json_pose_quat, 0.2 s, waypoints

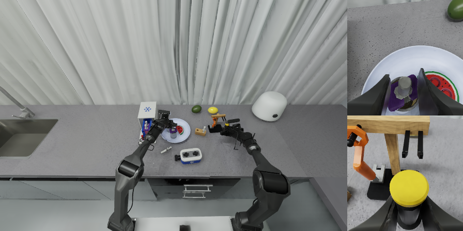R 489 -312 93, 80 14 -59, 17 -99 0, 22. L 547 68 110, 72 -22 -65, -30 -96 -1, 30. Camera -64 31 822, 69 0 -73, -2 -100 -2
{"right": {"position": [0.489, -0.312, 0.093], "rotation": [0.039, -0.887, -0.077, -0.453], "gripper": 0.022}, "left": {"position": [0.547, 0.068, 0.110], "rotation": [0.059, 0.899, -0.137, 0.411], "gripper": 0.030}}

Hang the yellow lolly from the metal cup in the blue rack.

{"right": {"rotation": [0.042, -0.889, -0.078, -0.450], "gripper": 0.000}, "left": {"position": [0.547, 0.069, 0.113], "rotation": [0.062, 0.897, -0.137, 0.416]}}
